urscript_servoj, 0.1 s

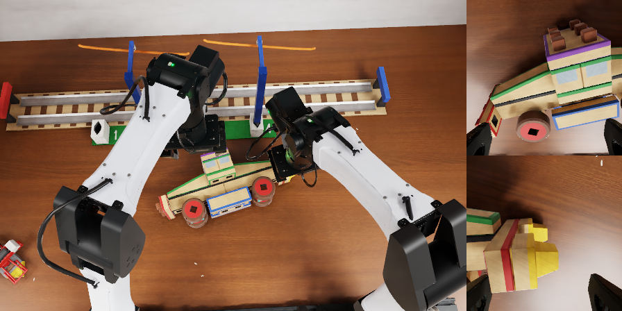R joints 25 100 76 -60 7 10, 320 -125 106, 15 -6 -99, 23 -97 10, 68. L joints -25 116 112 -90 3 -28, 331 86 172, -8 -2 -100, 3 -100 2, 79. Camera 29 22 899, 37 -1 -93, -4 -100 0
servoj([0.4394, 1.7469, 1.3280, -1.0407, 0.1287, 0.1796]) # right
rq_move(69) # right
servoj([-0.4441, 2.0230, 1.9555, -1.5628, 0.0442, -0.4803]) # left
rq_move(39) # left

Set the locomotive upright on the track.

servoj([0.3563, 1.6964, 1.3029, -0.9690, 0.2362, 0.2250]) # right
rq_move(68) # right
servoj([-0.5109, 2.0856, 1.9684, -1.5596, 0.0572, -0.5073]) # left
rq_move(37) # left
